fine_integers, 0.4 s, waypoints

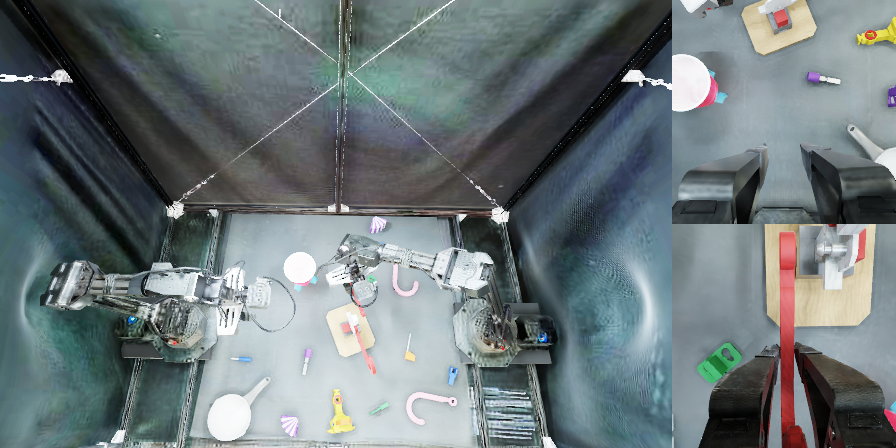R 108 -51 85, -36 -12 -92, -37 93 2, 9. L -4 211 300, 0 -39 -92, -100 0 0, 23. Camera -219 16 1240, 44 -1 -90, 1 -100 1
10813,-5054,8537,5222,-27000,717,944,-386,21094,29988,20021,-20016,4097,2288

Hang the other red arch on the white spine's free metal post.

10479,-4695,8148,5106,-26920,973,0,-391,21096,29985,20026,-20003,4081,2290
